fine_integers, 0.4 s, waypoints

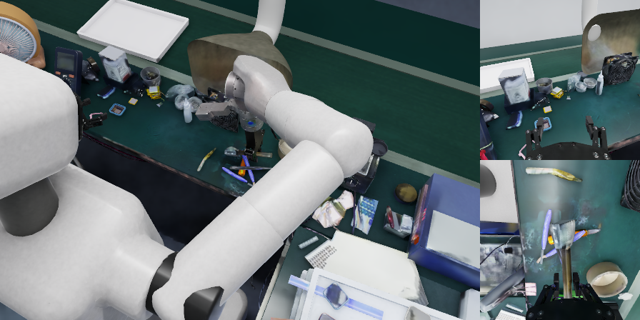R 443 -139 98, 0 -10 -100, 100 6 0, 23. L 362 329 139, 93 -26 -27, -28 -96 -3, 70. Camera -62 -342 966, 46 23 -86, 43 -90 -1
44322,-13886,9805,21025,22367,-1084,2298,36159,32850,13867,23655,-3647,17966,7000

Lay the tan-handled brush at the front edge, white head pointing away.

41932,-8522,10911,24141,17692,2374,0,36159,32850,13867,23655,-3647,17966,7000
